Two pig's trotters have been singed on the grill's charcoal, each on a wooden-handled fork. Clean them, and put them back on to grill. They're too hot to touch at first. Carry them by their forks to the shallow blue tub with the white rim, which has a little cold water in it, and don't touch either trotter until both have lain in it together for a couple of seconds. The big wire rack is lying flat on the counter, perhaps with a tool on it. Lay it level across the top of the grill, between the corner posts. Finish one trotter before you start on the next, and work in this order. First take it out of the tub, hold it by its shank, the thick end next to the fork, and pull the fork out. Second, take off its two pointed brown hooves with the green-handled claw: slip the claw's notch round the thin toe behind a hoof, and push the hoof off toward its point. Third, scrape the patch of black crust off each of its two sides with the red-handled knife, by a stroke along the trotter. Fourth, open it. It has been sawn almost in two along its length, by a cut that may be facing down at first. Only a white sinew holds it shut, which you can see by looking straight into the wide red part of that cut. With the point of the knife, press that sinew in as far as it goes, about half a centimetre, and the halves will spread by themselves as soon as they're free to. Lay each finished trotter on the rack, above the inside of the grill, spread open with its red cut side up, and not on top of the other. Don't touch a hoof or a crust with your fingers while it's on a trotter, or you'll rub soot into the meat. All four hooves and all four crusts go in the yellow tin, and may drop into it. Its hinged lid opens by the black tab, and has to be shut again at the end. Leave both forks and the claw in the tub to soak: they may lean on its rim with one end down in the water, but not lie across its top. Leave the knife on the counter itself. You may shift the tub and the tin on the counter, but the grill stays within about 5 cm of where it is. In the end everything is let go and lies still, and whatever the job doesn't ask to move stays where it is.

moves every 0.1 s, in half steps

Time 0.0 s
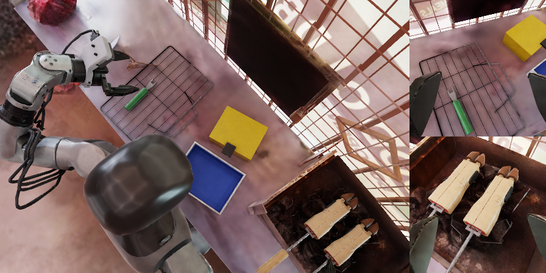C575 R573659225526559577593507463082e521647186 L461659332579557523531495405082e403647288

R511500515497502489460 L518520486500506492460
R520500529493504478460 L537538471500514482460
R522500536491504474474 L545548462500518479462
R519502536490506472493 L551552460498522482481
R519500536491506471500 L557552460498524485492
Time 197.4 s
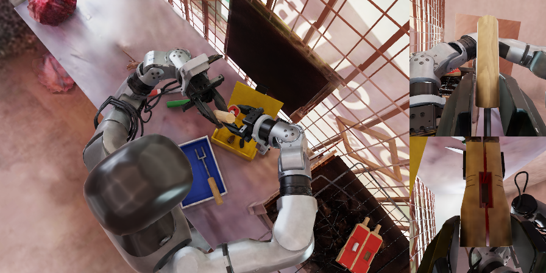C575 R518673310436558550436495423042e539635242 L511639294550476417414493450019e453675320

R566502483496498478490e494476500 L483576458529500510490
R568500483497498479490e493476502 L485576460529500510490
R546504487498500487490 L485578460529504510490
R525506493498502496490 L486578461529506510490
R506500500 L489574464528506511490
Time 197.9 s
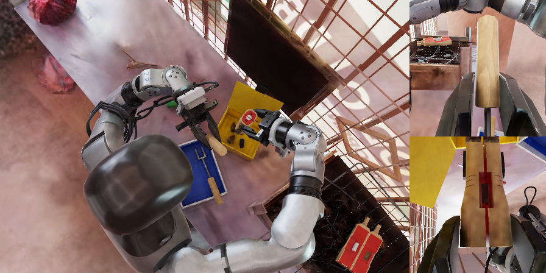C575 R527673307441565548437501422042e539632242 L508654285548495413413496452019e446678318

R504498501 L488574462528508514490
R503498503 L486578461528512517490
Re493484507 L490568467524512516490
Re492482506 L487570467522512514490
L484574464524512516490
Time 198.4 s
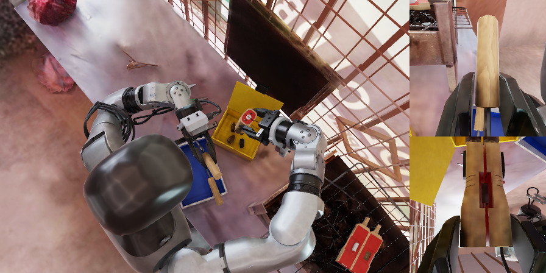C575 R527673307441565547438501422042e538630243 L505670276539518410409495459019e445678317

R506504500 L484570467522512514490
R504500501 L481570467522512514490
R503500503 L478574467521510513490
R503500503 L474576466521510513490
R503498503 L470578468520506510490
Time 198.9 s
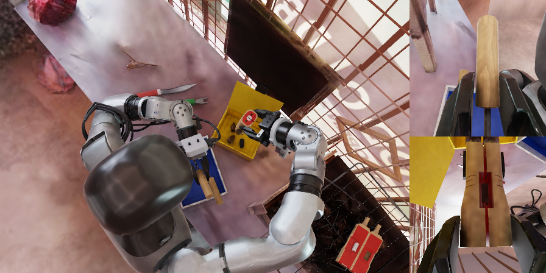C575 R527673307441565547438500422042e538630243 L500685269528535411406491467019e443679316

R503498503 L468576469519506506490
R503498503 L468572469519504503490
R503500503 L479550479513504501490
R503498503 L482544484508502500490
R503500503e495490506 L487542488506500500490
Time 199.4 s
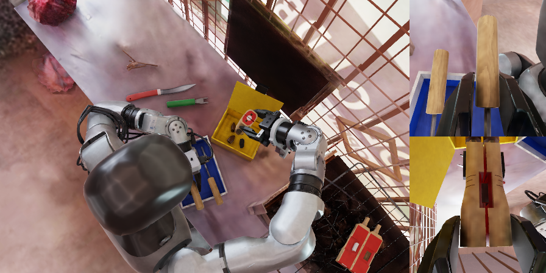C575 R527673307441565547438500422042e538630243 L495697264524544414405492469019e439680314

Re495490506 L488544489
L490538494506500500490
R504502501 L494524495
R503500503 L496520496
L497520497
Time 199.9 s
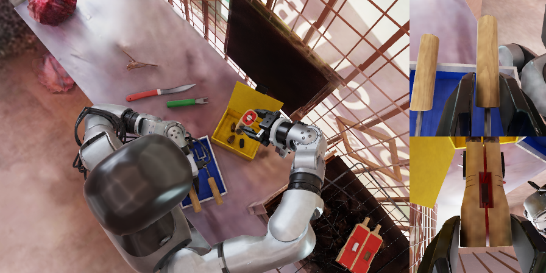C575 R527673307441565548437500422042e537629244 L494703263524547415405493469019e437681312

L497522497
L497520497
L497520497
L497520497
L496514496
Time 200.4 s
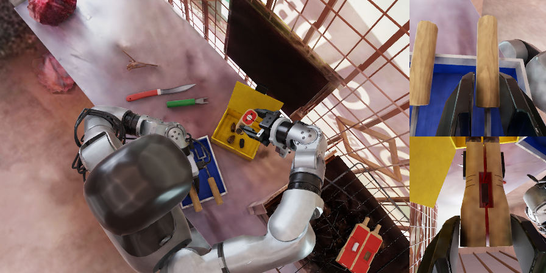C575 R527673307441565548437500422042e537629244 L494706263525547415405494469019e436682311

L496508496
L497504495
L497504495
L496504496
L496504496
L496504496
L496504496
L496504496
L496504496
L496504496
L497504497
L497502497
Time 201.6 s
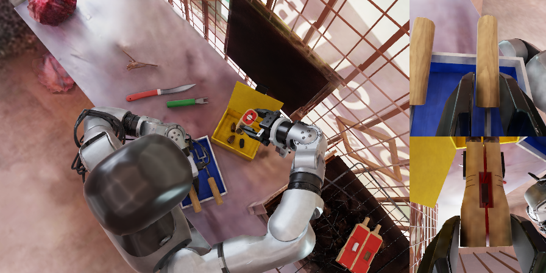C575 R527673307441565548437500422042e537629244 L494707263525547415405493469019e436682311

hold
hold
hold
hold
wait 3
L501498499500500500515
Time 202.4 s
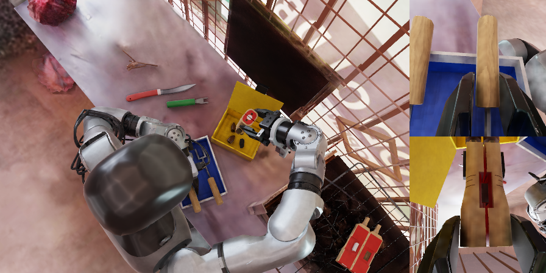C575 R527673307441565548437500422042e537629244 L494707263525547415405493469019e436682310

L501500499500500500515
L500500500500500500512
hold
hold
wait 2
L494480522
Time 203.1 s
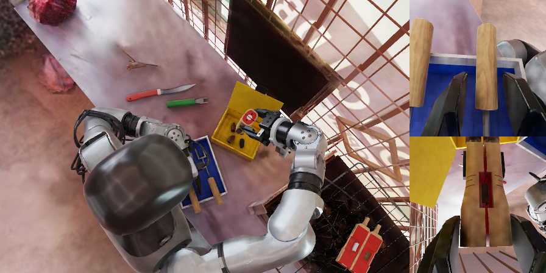C575 R527673307441565548437500422042e537629244 L494707262525546415405493469032e436682310

L490456542501498501500
L485450562499484501508
L487456569499472501508
L496472550499478499505
L503474556502474494500
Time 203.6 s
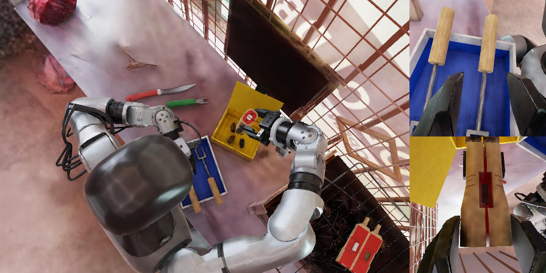C575 R527673307441565548437500422042e537629244 L490700275534549420410492457040e427673313

L501480565501466496500
L498486557501470499500
L507484565503468497500
L503484575504464498500
L501490562503470500500
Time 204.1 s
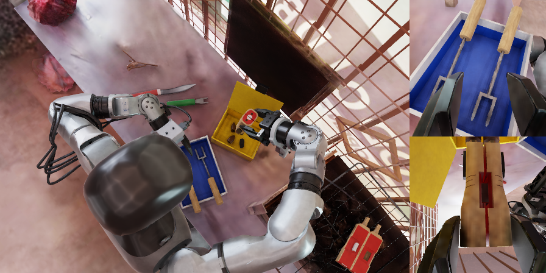C575 R527673307441565548437500422042e537629244 L489698287551550430422492437040e420667310

L505488566505468497500
L506492575504462498500
L504496589504454501500
L508496593504452498500
L508502593503450500500
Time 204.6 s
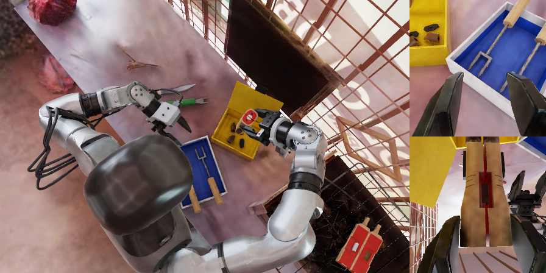C575 R527673307441565548437500422042e537629244 L490698303568552449443495418040e416665307

L507506592503450500500
L507510589501450501500
L506512586501450501500
L502514579501450501500
L500512572503454500500
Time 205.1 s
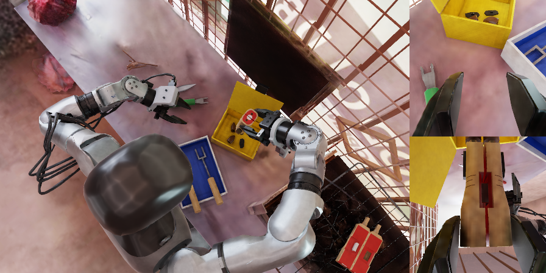C575 R527673307441565548437500422042e537629244 L491701320581553477475496403040e415668305

L499506552501468499500
L497506546501470501500
L498504541503470500500
L497504540503470500500
L497502527501480499500
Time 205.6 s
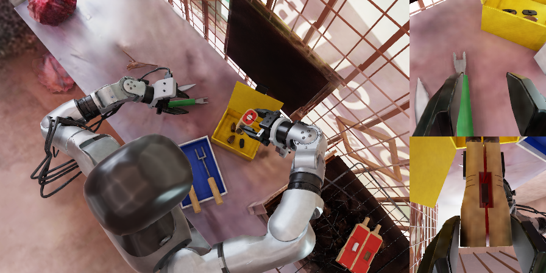C575 R527673307441565548437500422042e537629244 L490702328584554494495498400040e415670303

L497502524501482501500
L497502521501482501500
L497502521501482501500
L497500521500482500500
L499500523500482500500
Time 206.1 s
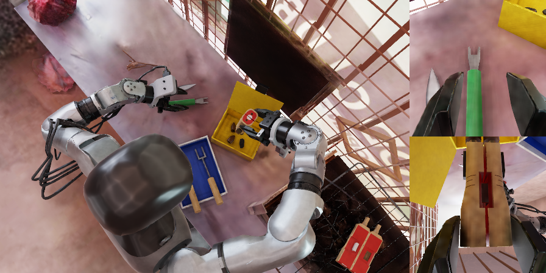C575 R527673307441565548437500422042e537629244 L490704332583555506508499400040e415671302

L498498520500484500500
L498498514500490500500
L498498509
L500496506
L500496506
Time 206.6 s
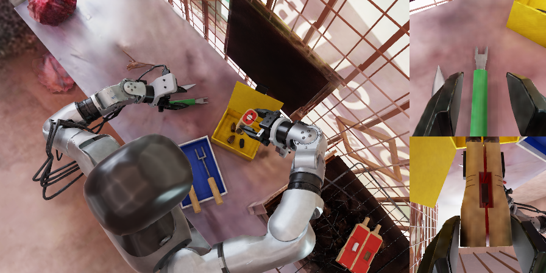C575 R527673307441565548437500422042e537629244 L490704334583555510513499401040e415672302

L499496504
L499496504
L499496504
L499498504
L499498504
L499498504
L499498504
L499498504
L499498504
L499498504
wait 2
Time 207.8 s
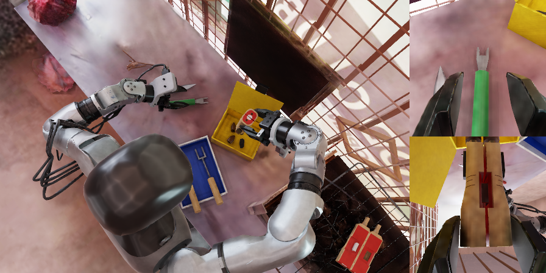C575 R527673307441565548437500422042e537629244 L490704334583555511514499401040e415672302

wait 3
L504518501501504501500
L510532504501506501500
L509536502503506503500
L506536500502506504500
L505532497
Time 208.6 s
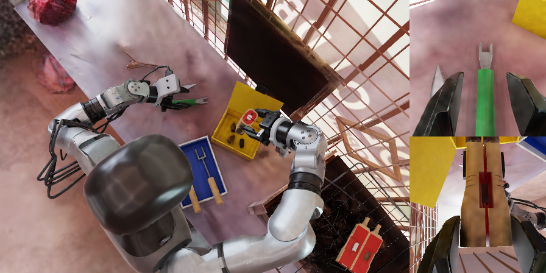C575 R527673307441565548437500422042e537629244 L491708335583555510512499401040e417674303

L507528498
L504520496
L504516498
L504516498
L507518498
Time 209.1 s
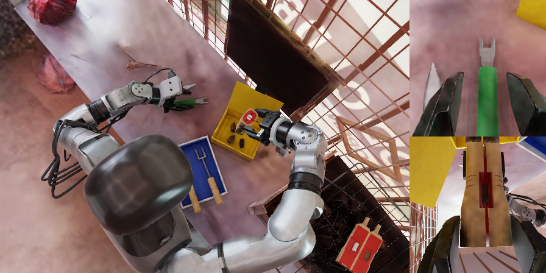C575 R527673307441565548437500422042e537629244 L493713335583555509512499401040e419676303

L505518497
L505516497
L503510497
L501506496
L501502496501502499460
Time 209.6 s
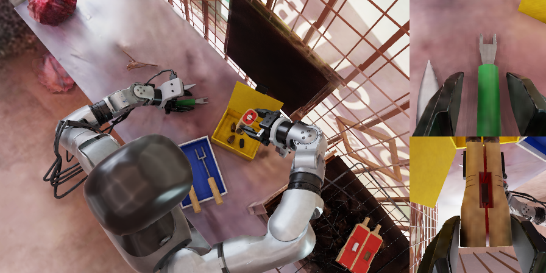C575 R527673307441565548437500422042e537629244 L493715335583555509512499401040e420677303

L501502496501502499460
L500502497501502501475
L500502497501502501484
L500502497500502503484
L500502497501502501484
L498504496
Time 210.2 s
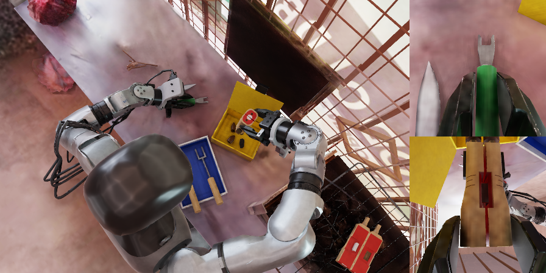C575 R527673307441565548437500422042e537629244 L493715335583555509512499401018e420678302

L500502497
L500502497
L498504496
L498502496
L500502497
L500502497
L500504497
L500504497
L500504497
L500502497
L498502496
L498502496
L500502497
L500502497
L500504497
L500502497
L500502497
L498502496
L498502496
L500502497
L500502497
L498504496
L498504496
L500502497
L502470494500506503490
L508436491500512503490
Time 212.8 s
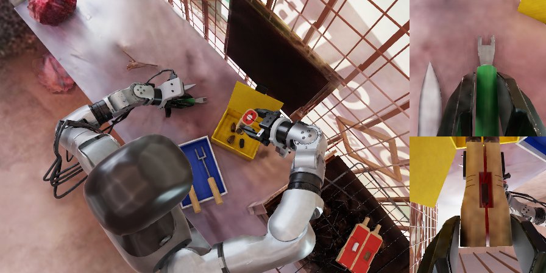C575 R527673307441565548437500422042e537629244 L493713335582556509510500401018e420677304

L523430483500526503490
L534446474499536501490
L538464472499542501490
L535472470497542503490
L534476471498542506490
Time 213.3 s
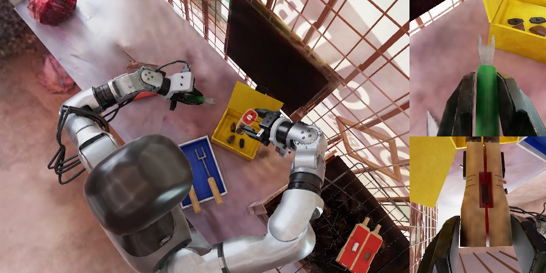C575 R527673307441565548437500422042e537629244 L501701331581556486483501402018e425671313

L532476470499542507490
L530480473499542507490
L528482474500544508490
L527482476502544507490
L527480476502542507490
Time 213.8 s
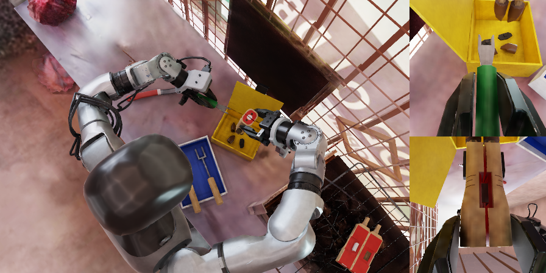C575 R527673307441565548437500422042e537629244 L510694325571558461452500412018e435668320

L521488479502532507490
L517496483500520506490
L513500488502512504490
L514496491500508503490
L514494494501508501490
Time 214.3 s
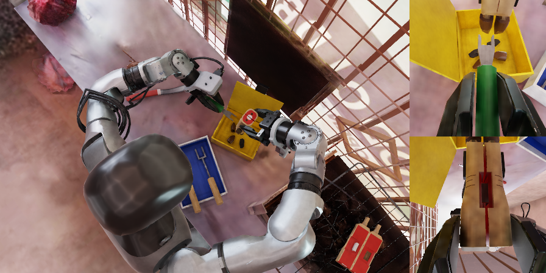C575 R527673307441565548437500422042e537629244 L514693321564560451440498420018e442667323

L514494494501508501490
L514492494503508500490
L511492497503506500490
L506494500
L503494503
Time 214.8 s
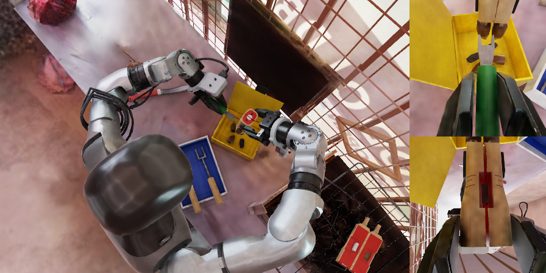C575 R527673307441565548437500422042e537629244 L516693319561560449437497422018e445667323

L503494503
L503494503
L503494503
L503494503
L503494503
L503494503
L503494503
L503494503
L501496501
hold
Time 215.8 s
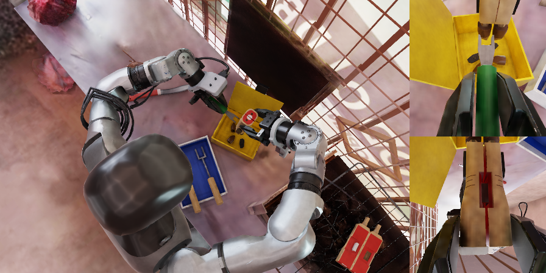C575 R527673307441565548437500422042e537629244 L516692320561561449437498423018e446667323

hold
L508494497500502497490
L515488495
L521492489
L520500486
L522504482
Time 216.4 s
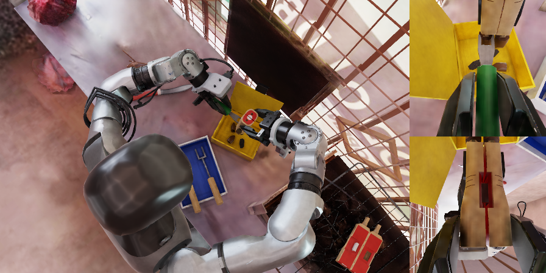C575 R527673307441565548437500423042e537629244 L519691318561560448436498423018e448668324

L524500479
L516498485
L507498493
L501508499
L501516499
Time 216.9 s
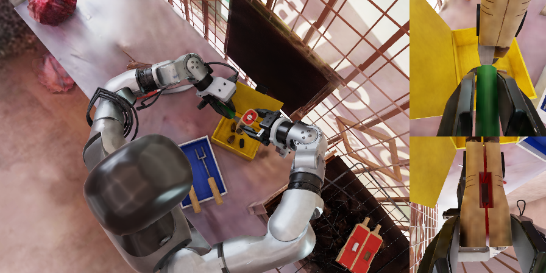C575 R527673307441565548437500423042e537629244 L521692316561560448436499423018e450668323

L500524500
L500528500
L499528501
L499530501
L484516515
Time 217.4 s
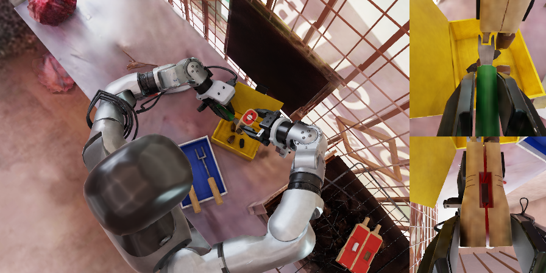C575 R527673307441565548437500422042e537629244 L521697316561560448436499423018e449670322

L473504524
L474496523
L478484513
L476476503
L472464489
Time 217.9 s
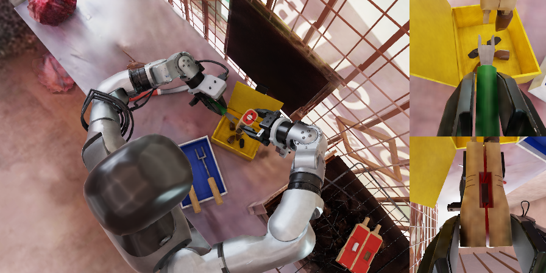C575 R527673307441565548437500422042e537629244 L516696320561561450437500423018e445669323

L477456474
L486466477
L495480488
L498494496
hold
